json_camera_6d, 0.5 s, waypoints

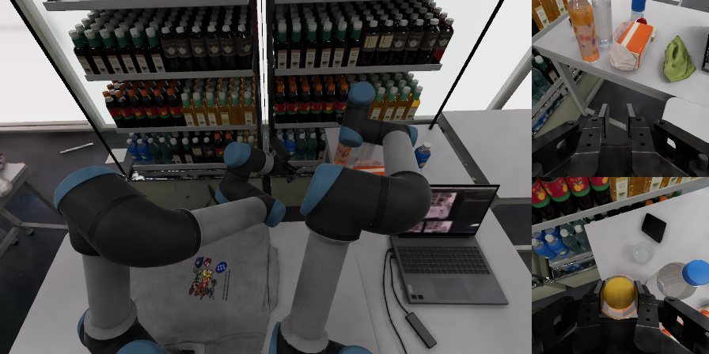R 348 -207 1136, 17 18 97, 95 23 -22, 32. L 105 -19 1007, 68 16 72, 44 69 -58, 20. Camera 987, -2 -64 -77
{"right": {"position": [0.348, -0.207, 1.136], "rotation": [0.264, -0.955, 0.135, 0.949, 0.232, -0.215], "gripper": 0.032}, "left": {"position": [0.105, -0.019, 1.007], "rotation": [0.586, -0.709, -0.392, 0.443, 0.685, -0.578], "gripper": 0.020}}

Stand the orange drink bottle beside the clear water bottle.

{"right": {"position": [0.347, -0.205, 1.136], "rotation": [0.263, -0.956, 0.131, 0.949, 0.232, -0.216], "gripper": 0.000}, "left": {"position": [0.105, -0.019, 1.007], "rotation": [0.585, -0.709, -0.393, 0.443, 0.686, -0.577], "gripper": 0.020}}
